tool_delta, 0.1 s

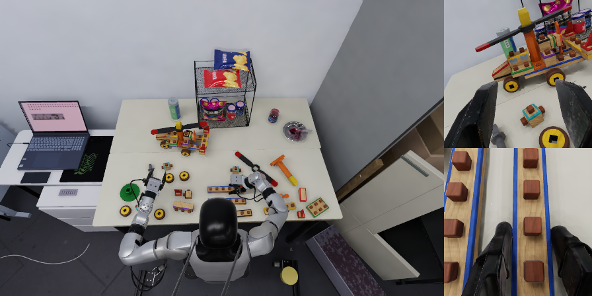R 68 1148 470, -70 71 -2, -3 0 100, 31. L -272 995 488, 19 3 98, 93 31 -19, 49. Camera 1169, 1 85 53, 100 -2 0

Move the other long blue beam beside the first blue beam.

R498499500500499500469 L500500500500500500501
